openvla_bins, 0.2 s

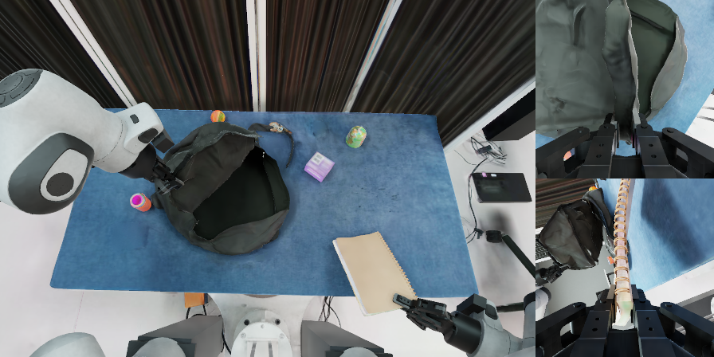R 320 297 689, -87 -34 36, 5 66 75, 12. L -207 5 635, 30 35 89, 56 69 -46, 11. Camera 848, 1 -37 -93

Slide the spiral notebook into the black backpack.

130 117 112 130 126 121 0 128 128 128 129 128 128 0
